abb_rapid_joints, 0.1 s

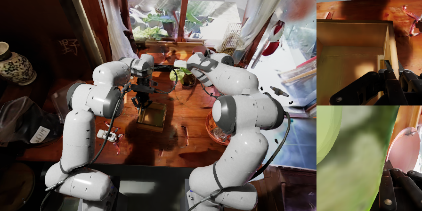R joints -16 24 20 -115 38 181 41, 751 -287 220, 68 12 -72, 71 12 69, 3. L joints -10 42 -10 -90 -2 85 -12, 444 96 80, -73 11 -67, 15 99 0, 11. Camera -92 -33 1156, 48 2 -88, 4 -100 0
T_ROB_R: MoveAbsJ [-15.8,23.8,19.8,-115.2,38.0,181.4,40.6], vmax, fine, tool0;
T_ROB_R: g_MoveTo 2.5;
T_ROB_L: MoveAbsJ [-10.5,42.4,-9.6,-89.9,-2.1,85.2,-12.1], vmax, fine, tool0;
T_ROB_L: g_MoveTo 10.6;

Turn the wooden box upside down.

T_ROB_R: g_MoveTo 0.0;
T_ROB_L: MoveAbsJ [-10.2,31.4,-9.7,-100.6,-3.2,95.0,-13.8], vmax, fine, tool0;
T_ROB_L: g_MoveTo 0.0;
